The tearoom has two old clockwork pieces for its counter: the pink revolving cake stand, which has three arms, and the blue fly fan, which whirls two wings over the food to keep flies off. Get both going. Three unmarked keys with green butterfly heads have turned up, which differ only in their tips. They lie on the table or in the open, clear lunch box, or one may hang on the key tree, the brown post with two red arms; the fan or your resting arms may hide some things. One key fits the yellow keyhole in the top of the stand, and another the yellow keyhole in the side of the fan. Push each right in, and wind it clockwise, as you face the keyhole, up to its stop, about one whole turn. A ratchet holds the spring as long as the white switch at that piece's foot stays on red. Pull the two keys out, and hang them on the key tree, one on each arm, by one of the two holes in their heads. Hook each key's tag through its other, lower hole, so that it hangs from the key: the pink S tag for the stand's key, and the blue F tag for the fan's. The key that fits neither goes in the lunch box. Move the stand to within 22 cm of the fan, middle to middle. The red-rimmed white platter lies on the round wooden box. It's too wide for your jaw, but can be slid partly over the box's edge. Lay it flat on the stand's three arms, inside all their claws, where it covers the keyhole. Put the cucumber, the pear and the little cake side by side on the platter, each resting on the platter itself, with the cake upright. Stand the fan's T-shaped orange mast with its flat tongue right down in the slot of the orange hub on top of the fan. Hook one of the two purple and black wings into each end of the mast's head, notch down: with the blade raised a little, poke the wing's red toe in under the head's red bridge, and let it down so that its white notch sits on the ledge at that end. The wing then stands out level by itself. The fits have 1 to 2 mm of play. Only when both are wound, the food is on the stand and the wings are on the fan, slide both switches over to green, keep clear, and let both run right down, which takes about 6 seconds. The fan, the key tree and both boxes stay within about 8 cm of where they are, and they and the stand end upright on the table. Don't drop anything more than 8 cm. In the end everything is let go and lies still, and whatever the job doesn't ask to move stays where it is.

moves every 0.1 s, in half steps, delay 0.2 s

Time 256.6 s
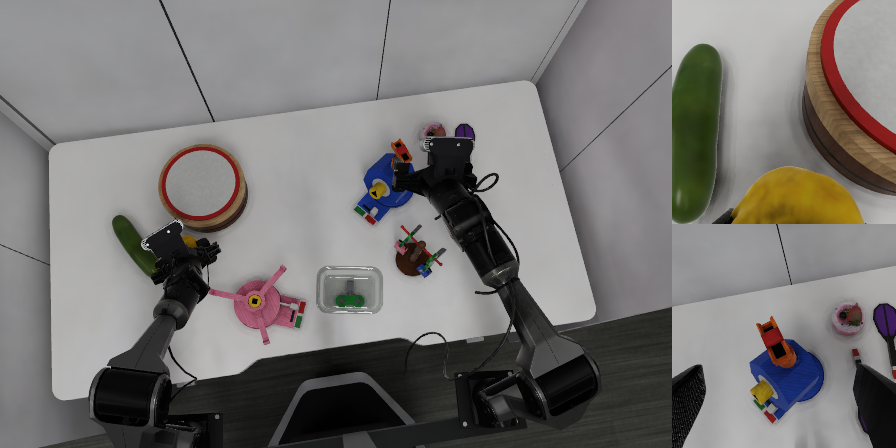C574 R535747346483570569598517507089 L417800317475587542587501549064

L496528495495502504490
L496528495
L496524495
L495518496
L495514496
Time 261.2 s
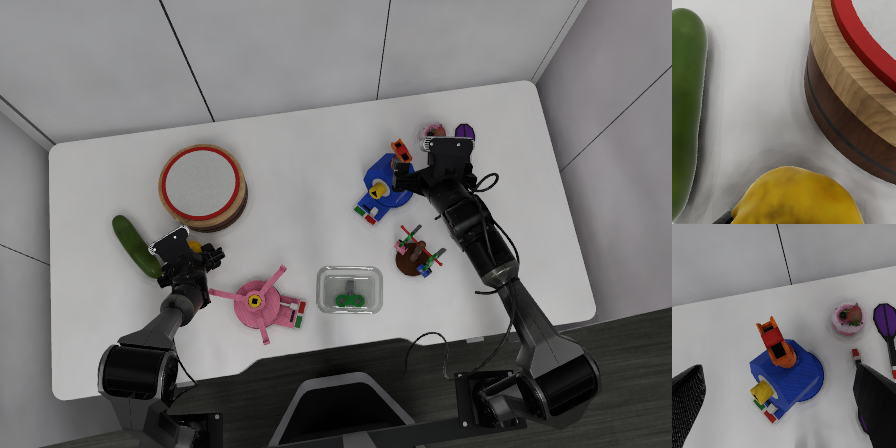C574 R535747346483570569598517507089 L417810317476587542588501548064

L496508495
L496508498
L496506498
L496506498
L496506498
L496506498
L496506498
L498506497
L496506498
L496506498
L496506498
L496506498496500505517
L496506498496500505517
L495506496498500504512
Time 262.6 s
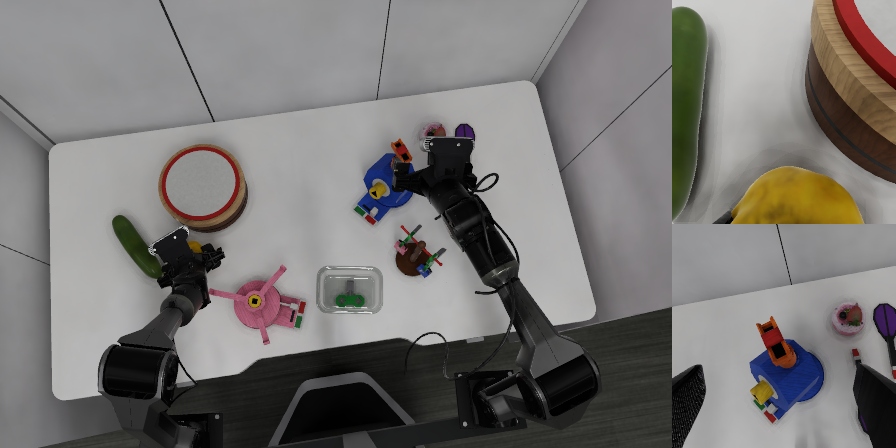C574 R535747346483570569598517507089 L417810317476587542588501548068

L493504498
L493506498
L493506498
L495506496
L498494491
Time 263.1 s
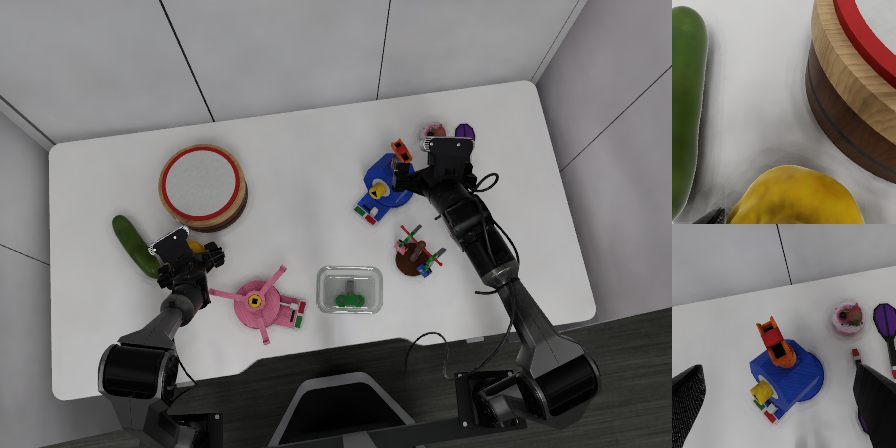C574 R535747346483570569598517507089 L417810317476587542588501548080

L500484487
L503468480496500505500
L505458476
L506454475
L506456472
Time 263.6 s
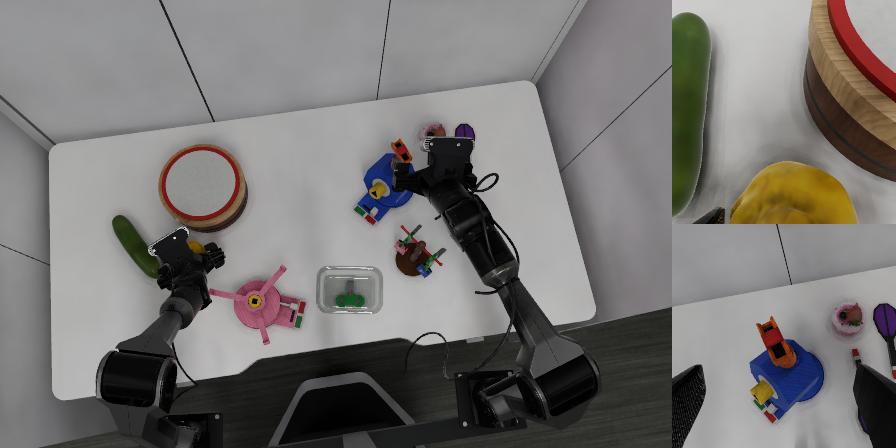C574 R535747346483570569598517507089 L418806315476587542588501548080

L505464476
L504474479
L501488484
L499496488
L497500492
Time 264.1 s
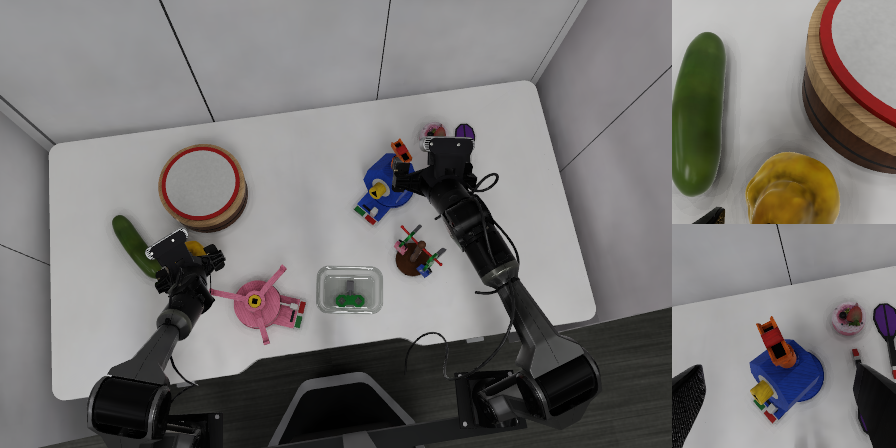C574 R535747346483570569598517507089 L420798312475587542587501549080

L498502494
L498502494
L498502494
L498502494
L498502494
L498502494
L498502494
L496500495
L498500497
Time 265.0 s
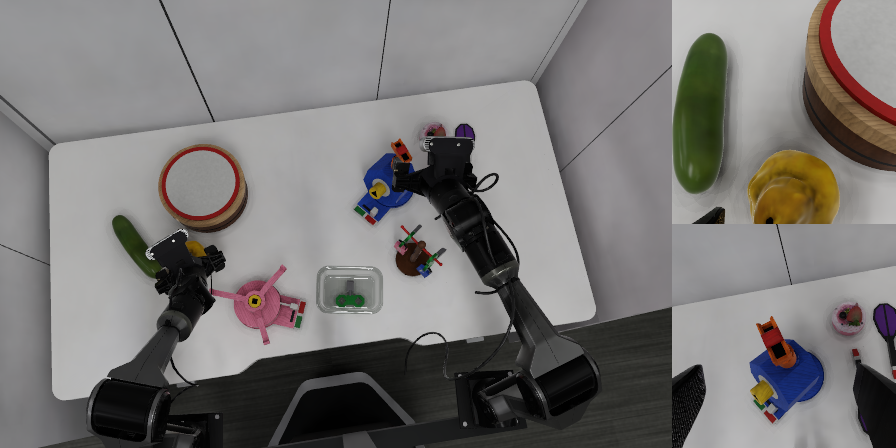C574 R535747346483570569598517507089 L420798312474587542587503549080

hold
hold
hold
L504486489500496503491
L509474478501492504491
L532450466506494505491
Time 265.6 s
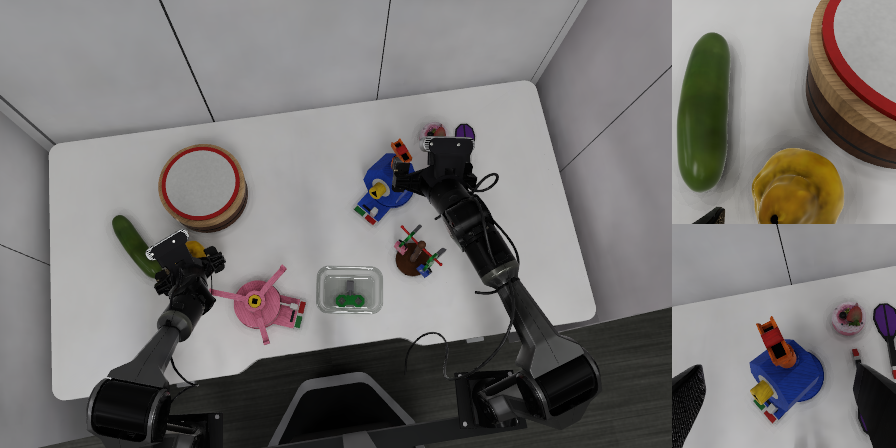C574 R535747346483570569598517507089 L420798311473587541587504549076

L551436461511496501495
L584432455518500494500
L607434453521504484500
L619464441511504481500
L620492433499504483500
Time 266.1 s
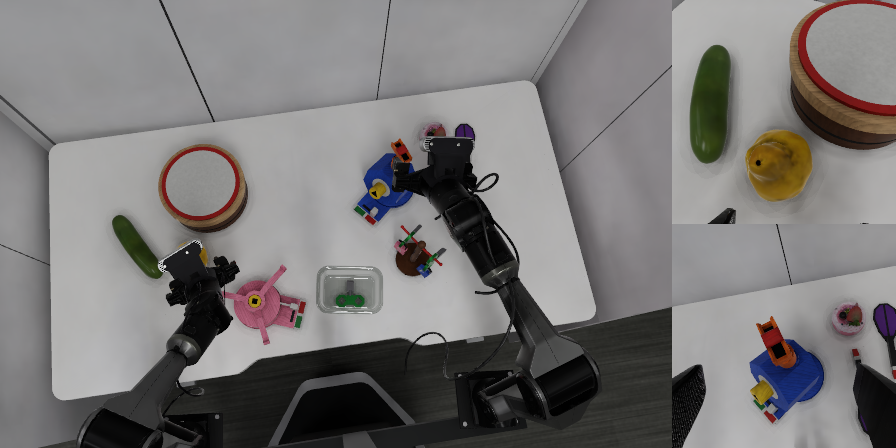C574 R535747346483570569598517507089 L433785304474583549588500547067

L600520423488506491500
L580534421482508499500
L556538429484510505500
L540540437485514509500
L523532452489512509500
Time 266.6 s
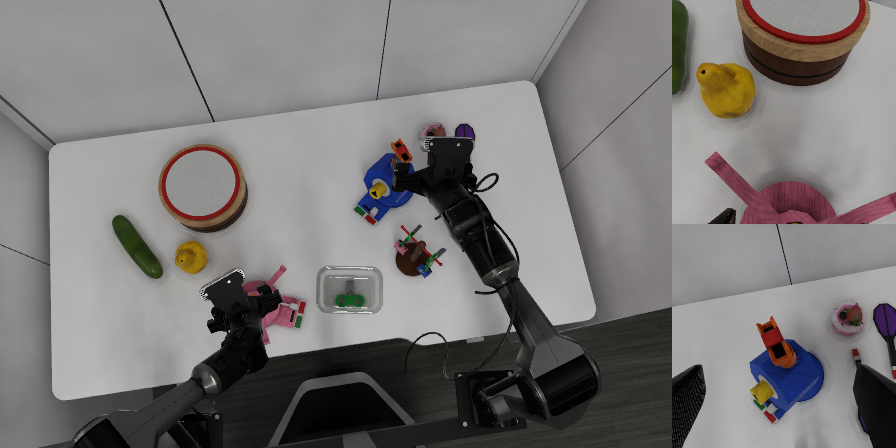C574 R535747346483570569598517507089 L454787289483587546591496540067

L514524466493510508500
L505516481496504505500
L501510492
L498508497
L496506498
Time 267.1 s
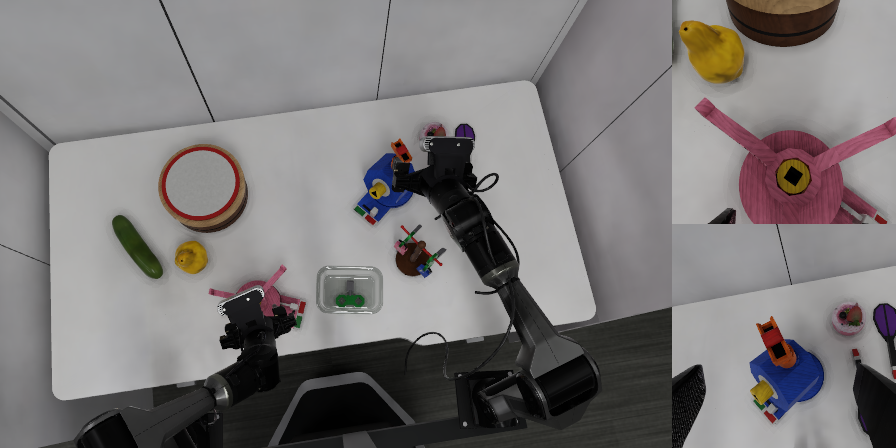C574 R535747346483570569598517507089 L458790283484588544594501533067

L497506500
L497506500
L497506500
L497506500
L497506500
L497506500
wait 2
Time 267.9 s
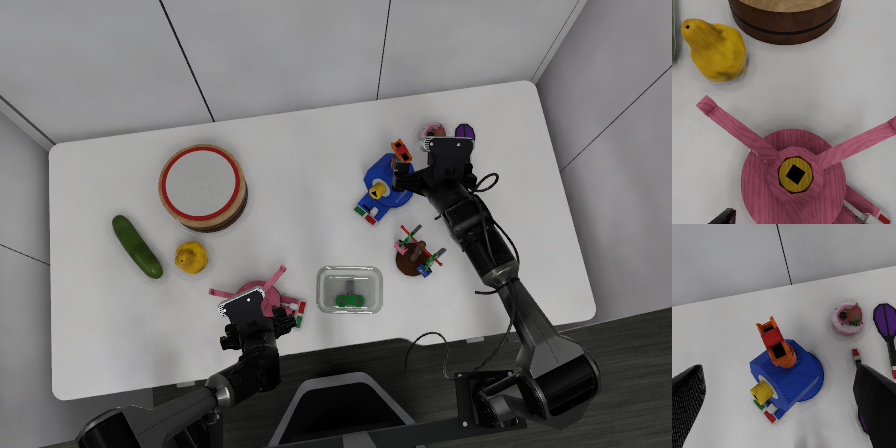C574 R535747346483570569598517507089 L458791282482589543594502534067

hold
hold
L497516510
L495532519
L494546528
L494550535
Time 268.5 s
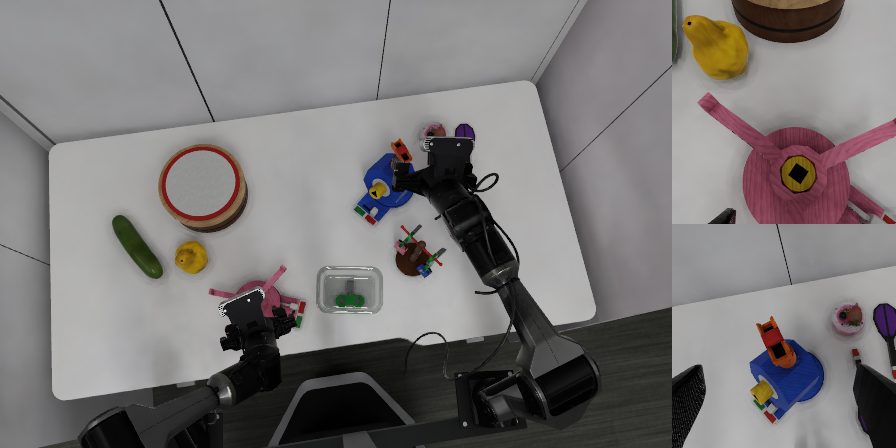C574 R535747346483570569598517507089 L457793283481589542594504535067

L498544530
L499536526
L500526520
L501522517
L500512513
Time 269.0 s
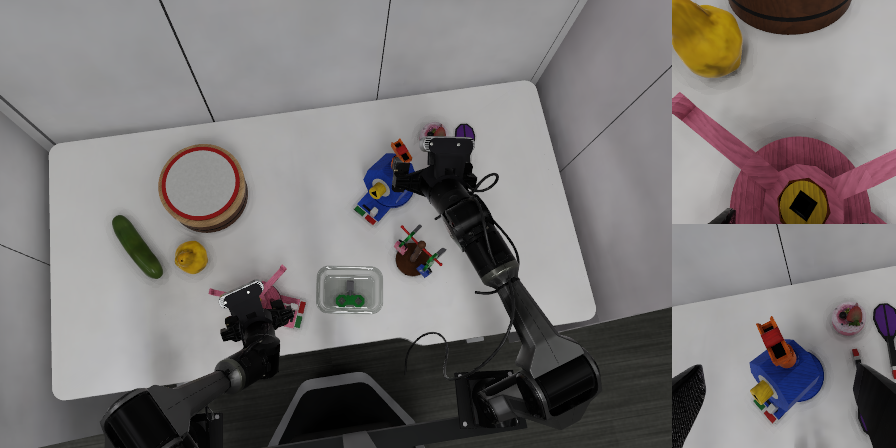C574 R535747346483570569598517507089 L455802288481588542594504535067

L502506509
L502502506
L502500503
L502500503
L502500503
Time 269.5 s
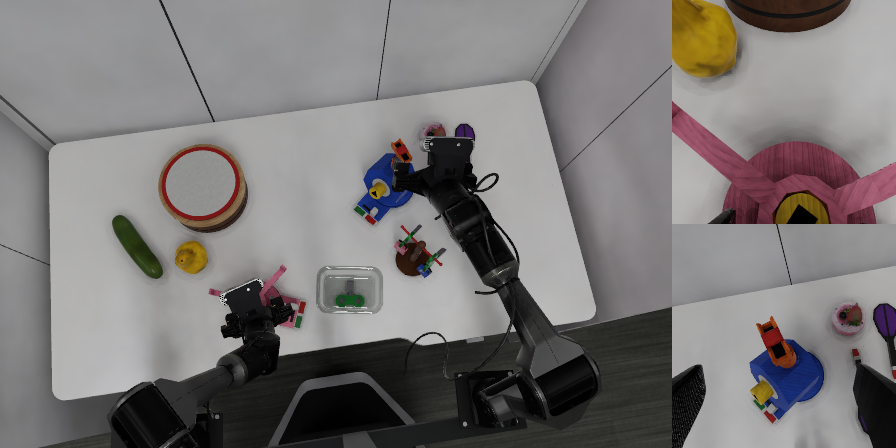C574 R535747346483570569598517507089 L455804289481588543594503535067

L502500503
L502500503
L502500503
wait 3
L500500500500500500460
L500500500500500500460
L500500500500500500472
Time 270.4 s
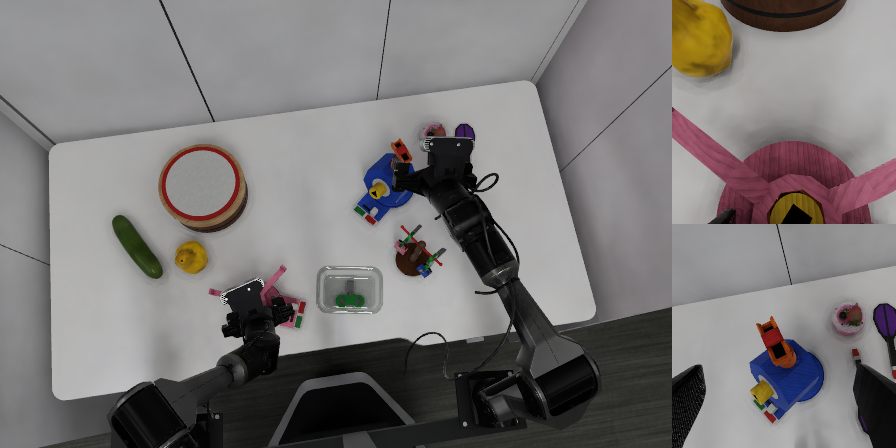C574 R535747346483570569598517507089 L456804289482589543594502534053

L500500500500500500481
L500500500500500500481
L500500500500500500481
L500494500
L500488500
L500484500
L500478500
L498474501
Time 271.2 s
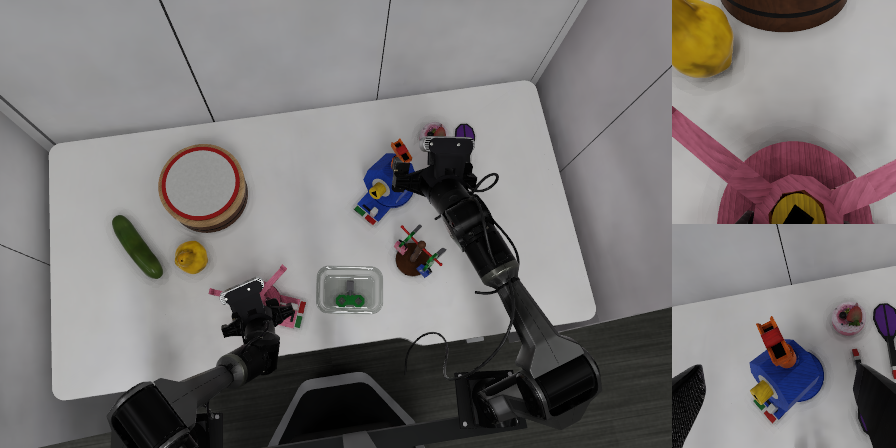C574 R535747346483570569598517507089 L455804289482589543594503534044

L498468504
L500464507
L500460510
L503456513507500500490
L505452516509500498490
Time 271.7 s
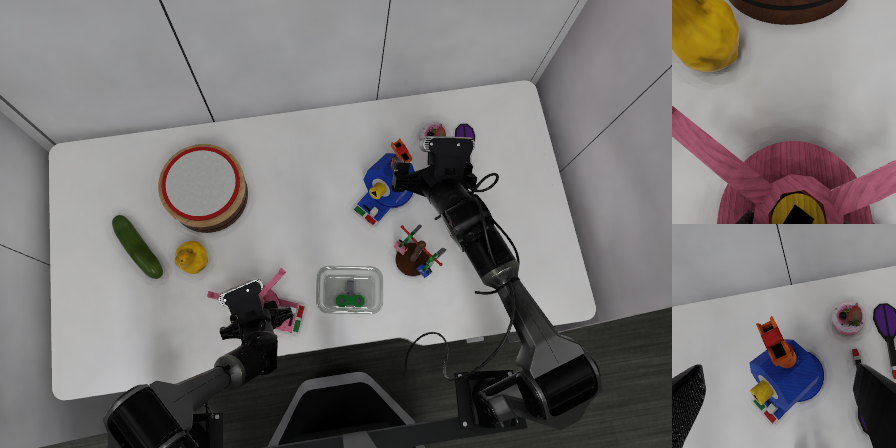C574 R535747346483570569598517507089 L454803287481590539594505534044

L506450518509500498490
L508450517508500497490
L508452517508500497490
L507452515508500497490
L507452515508500497490
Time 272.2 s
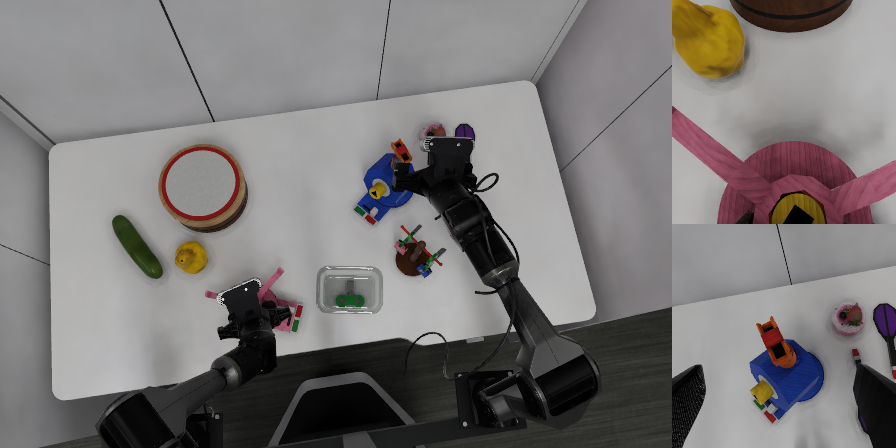C574 R535747346483570569598517507089 L454800287481590539594505534044

L507450515509500498490
L508450517510500497490
L508450517509500495490
L509450515509500495490
L511450514508500497490
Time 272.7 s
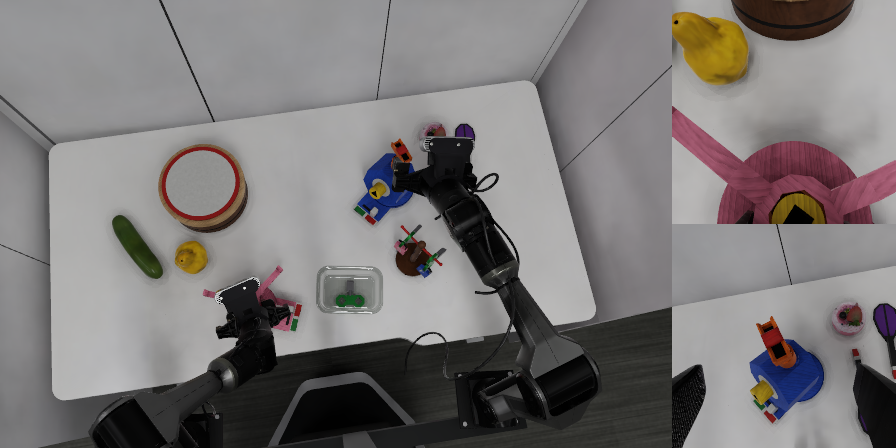C574 R535747346483570569598517507089 L454796287480590540594505534044

L508450514508500497490
L508450514508502497490
L510450513508502497490
L511452514508502497490
L511456514509502495490
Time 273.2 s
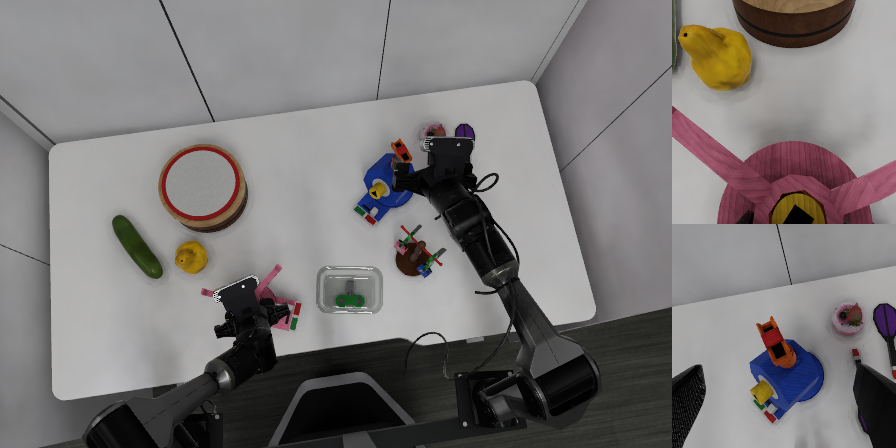C574 R535747346483570569598517507089 L454793287480590539594506535044

L511462514509502495490
L510466513509502495490
L510466513509502495490
L510474513509502495490
L510480513509502495490
L510486513508502497490
L511486514508502497490
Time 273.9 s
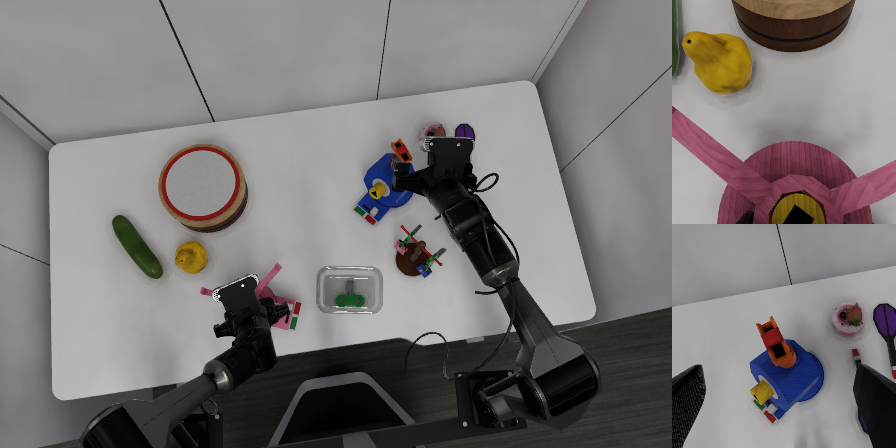C574 R535747346483570569598517507089 L454792287480590539594506535044

L512488516508502497490
L512492516509504495490
L511488514509504495490
L509484515508504497490
L509478515508502497490
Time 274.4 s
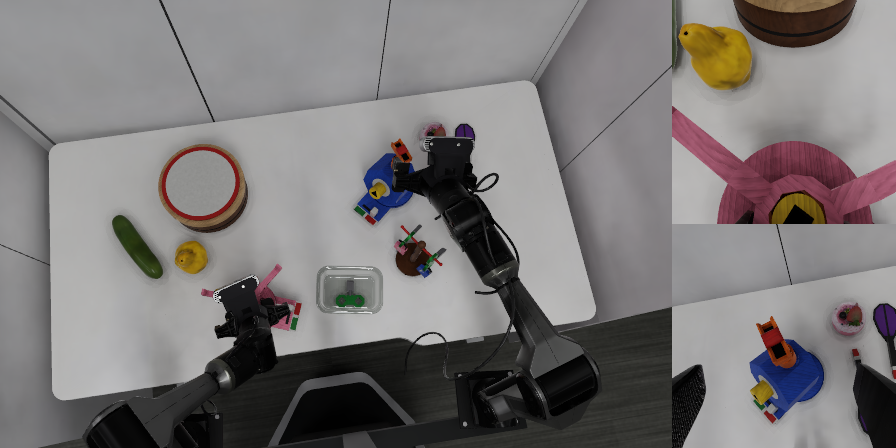C574 R535747346483570569598517507089 L454794287480590539594505535044

L509478515508502497490
L509476515508502497490
L509476515508502497490
L509476515508502497490
L509476515508502497490
L509476515508502497490
L509478515508502497490
L507480512506502498490
L503486508
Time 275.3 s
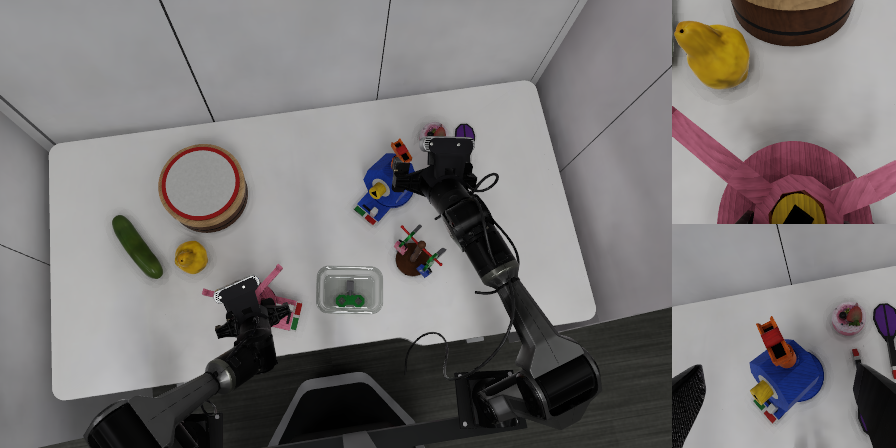C574 R535747346483570569598517507089 L455793288482589541594504535044

L501490504
L501490504
L500490503
L500490503
L500492503
L500492503
L500490503
L500492503
L500492503
L500490503
L499490516503506500490
L499488528503512500490
L500486543504520499490
L503484553504526499490
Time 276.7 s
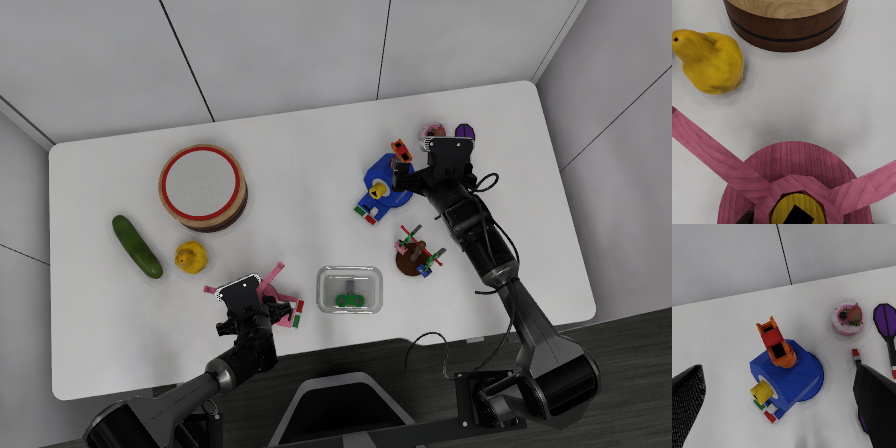C574 R535747346483570569598517507089 L455793290482589541594504533044

L507486555504528499490
L509486558502530499490
L511488557502528499490
L513488556502528496490
L517488555502528496490
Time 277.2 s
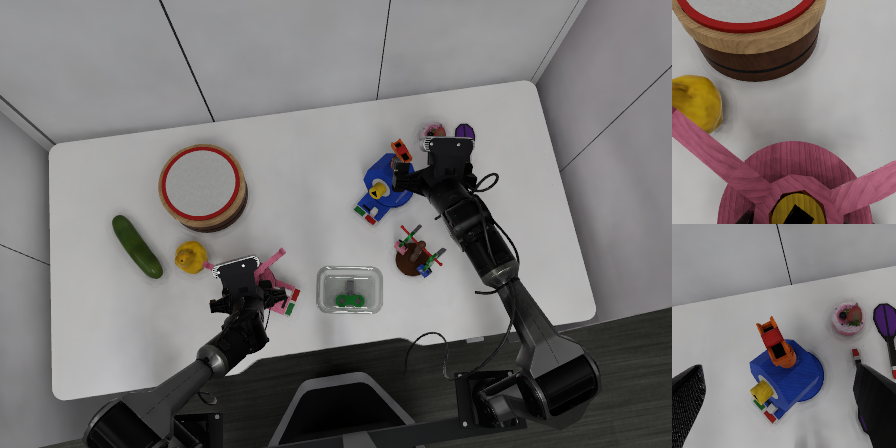C574 R535747346483570569598517507089 L453791300487589544598506517044

L521486557504528495490
L523486560504528495490
L525484562505528494490
L529482564507528492490
L532480564505528491490
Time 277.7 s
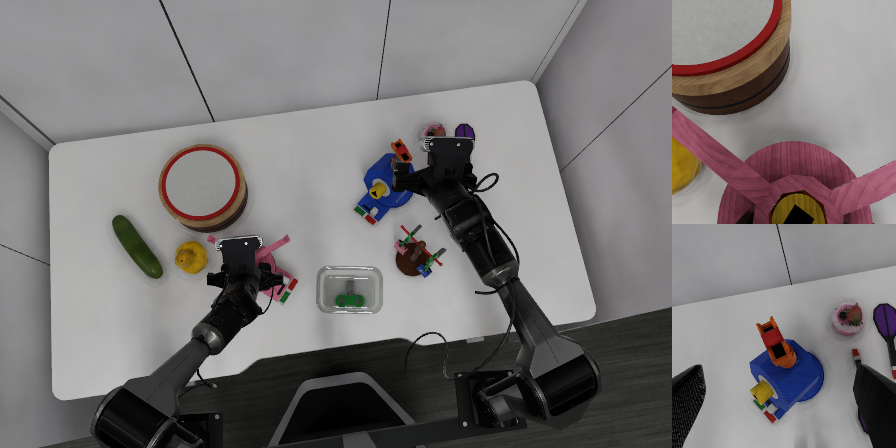C574 R535747346483570569598517507089 L454792310494590543600508498044

L534478567507528490490
L538476569508528491490
L540474572510528490490
L540472575511526491490
L540470575511526491490
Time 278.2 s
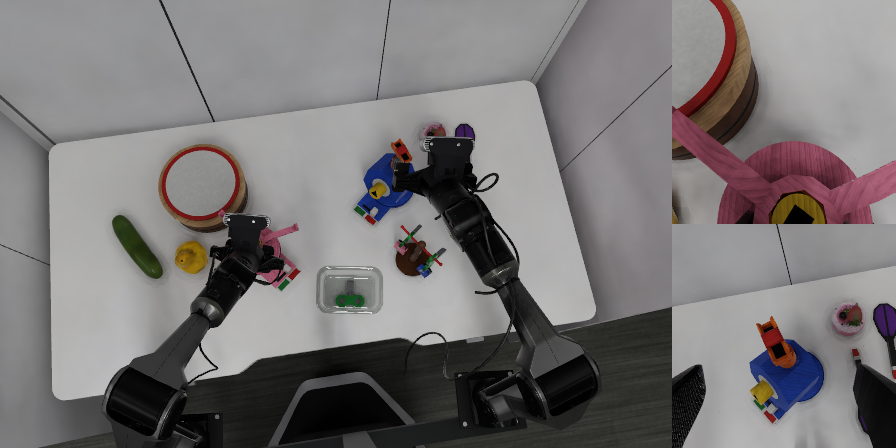C574 R535747346483570569598517507089 L456792320501591540598507481044

L540472572510524490490
L539472571510524490490
L540472572511524489490
L540472572513524490490
L539470574513524490490
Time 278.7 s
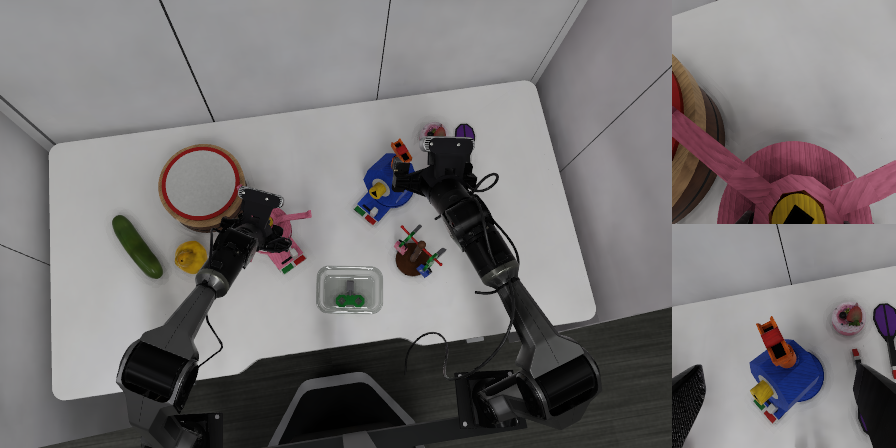C574 R535747346483570569598517507089 L463793332511592537592505461044

L538470572513522490490
L536468570513520490490
L534468564513518490490
L531468557513516490490
L531468554513510490490
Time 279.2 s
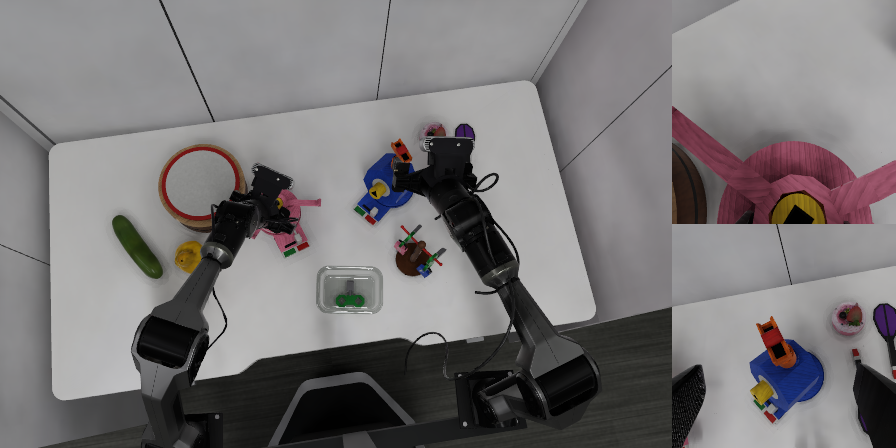C574 R535747346483570569598517507089 L467795341516592534585504448044

L531466554511506489490
L531466557513502487490
L531464557513498487490
L530464555514498489490
L531464554514496489490
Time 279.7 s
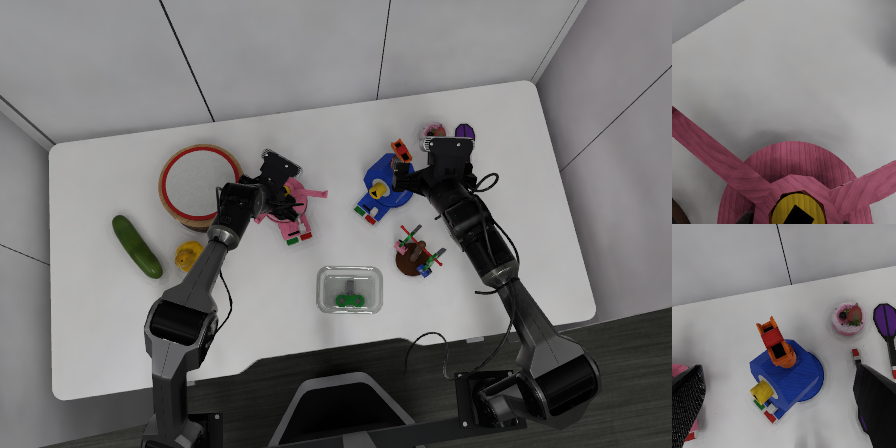C574 R535747346483570569598517507089 L470797349519593532581504442044

L530464552514496489490
L532464551514496489490
L532462548514496489490
L531460547514498489490
L533458546514498489490
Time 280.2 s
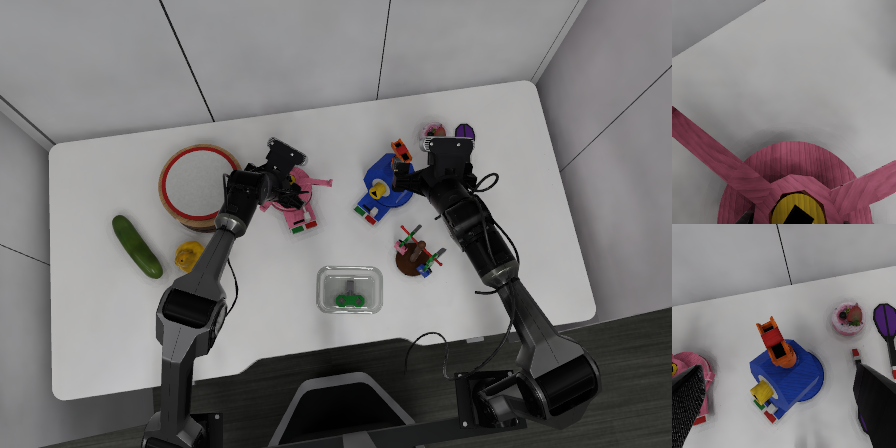C574 R535747346483570569598517507089 L472800356519593533582503442044

L531458544514498489490
L530456542514498489490
L529456538514498489490
L528454534514498489490
L527452532514496489490
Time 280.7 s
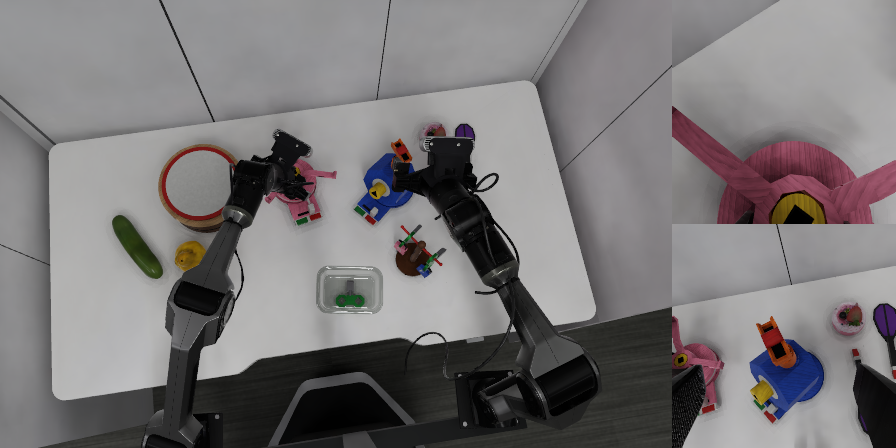C574 R535747346483570569598517507089 L474802361519593532582503442044

L527450532514496489490
L526450531514498489490
L526450531514498489490
L526452528514498489490
L524452525514498489490
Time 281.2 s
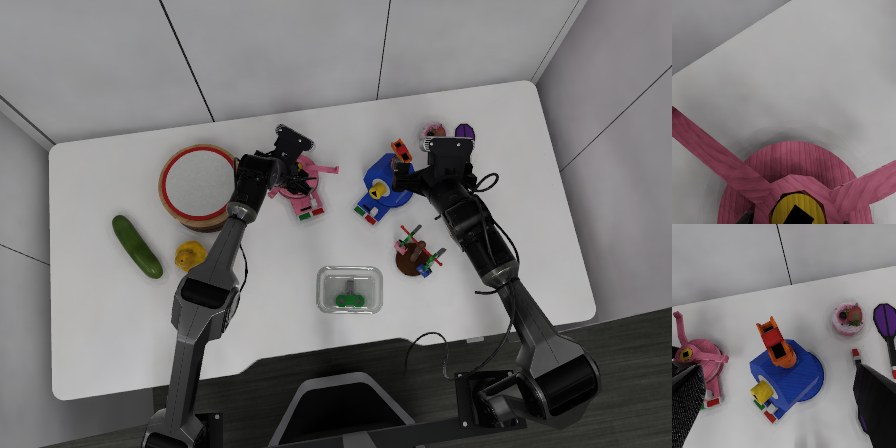C574 R535747346483570569598517507089 L475803363519593532582504443044

L523452520514498489490
L522452519514498489490
L522452519514498489490
L522452519514498489490
L522452519514500489490
L522452519514500489490
L522452519514500489490
L522452519514498489490
L522452519514498489490
L521456517513500490490
L521456517513498490490
L518456517513498490490
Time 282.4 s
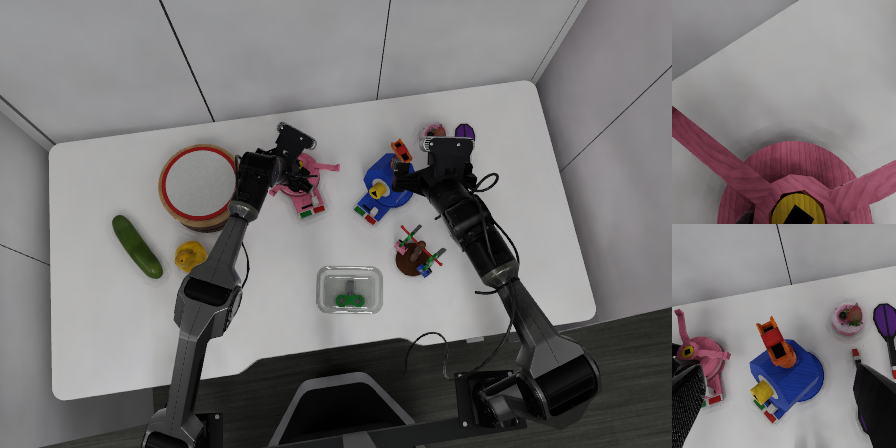C574 R535747346483570569598517507089 L476803364519593533582504443044

L517458515513498490490
L517460515511498491490
L517460515511498491490
L518458514513498490490
L517460512511500491490
L515460513511500491490
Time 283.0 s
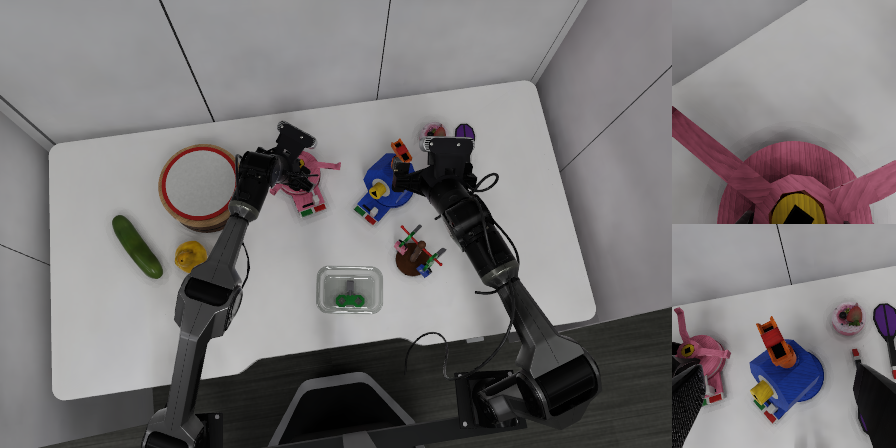C574 R535747346483570569598517507089 L476802365519592534582504443044

L517458515511500491490
L517458515511500491490
L515458513511498491490
L515460513511498491490
L514462512510498490490
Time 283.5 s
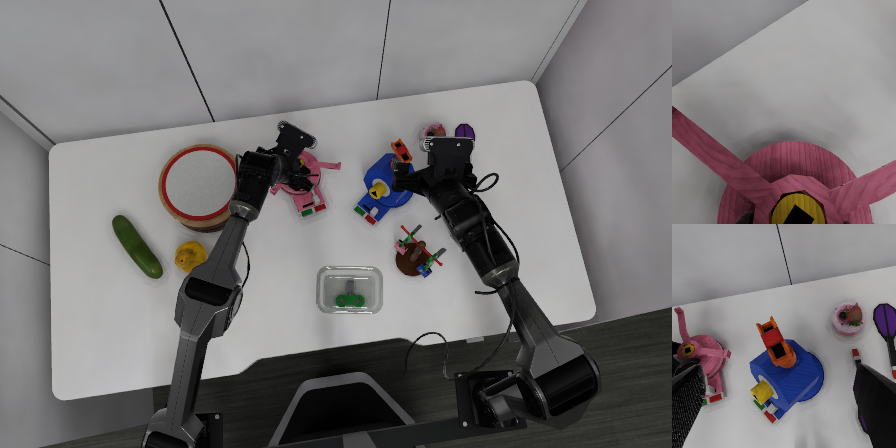C574 R535747346483570569598517507089 L477802365519592534582504443044

L514462512510498490490
L514462512511500491490
L515460513511500491490
L515460513511498491490
L517458515513498490490
L500500500500500500490
hold
L502492503
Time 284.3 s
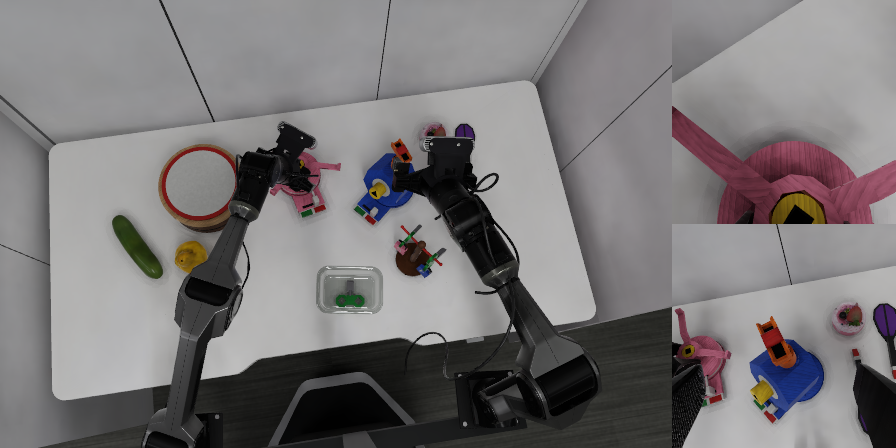C574 R535747346483570569598517507089 L476803365519593533582504443044

L502490503
L504492502
L504494502
L501498502500500500490
L500500500
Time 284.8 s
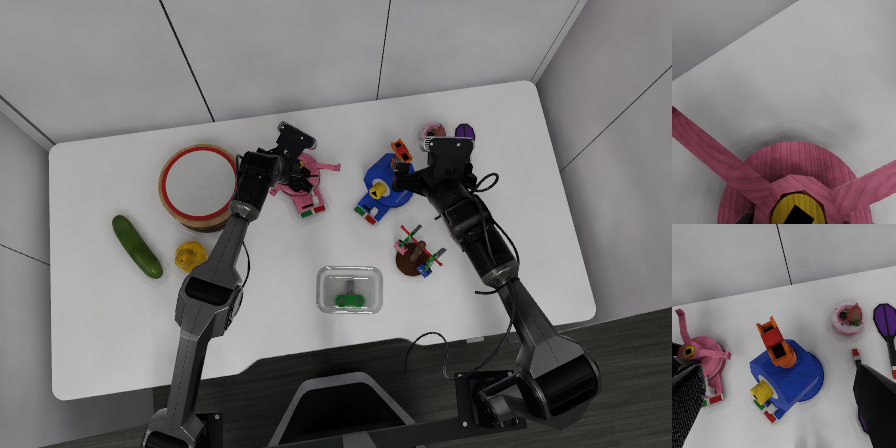C574 R535747346483570569598517507089 L476803364519593533582504443044

hold
hold
hold
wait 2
L501496502
L504494502503500498490
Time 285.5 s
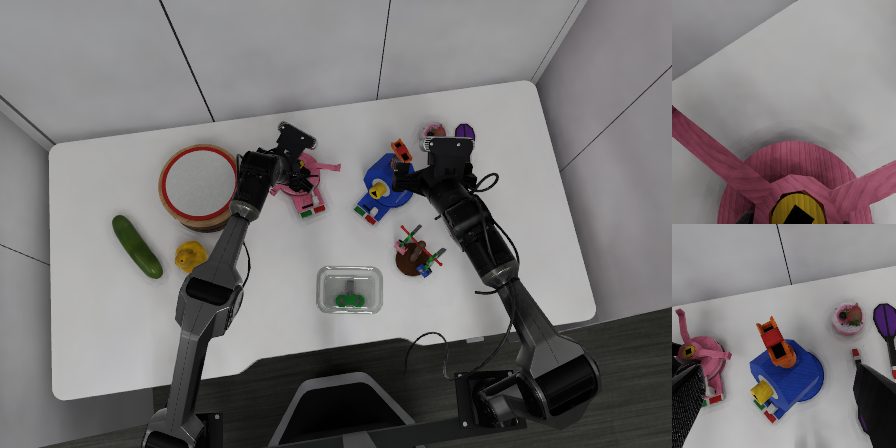C574 R535747346483570569598517507089 L476803365518593533582504443044

L505490504
L505488506504498495490
L508486507505498494490
L509486508505498494490
L510486510507498492490
